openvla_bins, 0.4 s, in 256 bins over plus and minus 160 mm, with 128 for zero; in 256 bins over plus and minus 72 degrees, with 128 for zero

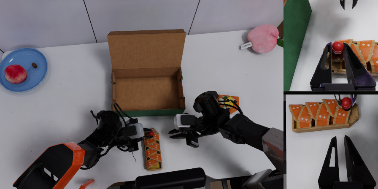R 104 139 797, -75 33 58, -1 -88 47, 11. L 30 138 817, 88 1 48, 16 94 -30, 17. Camera 870, 0 -34 -94

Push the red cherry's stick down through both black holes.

115 139 123 109 169 153 89 109 124 112 127 126 128 76
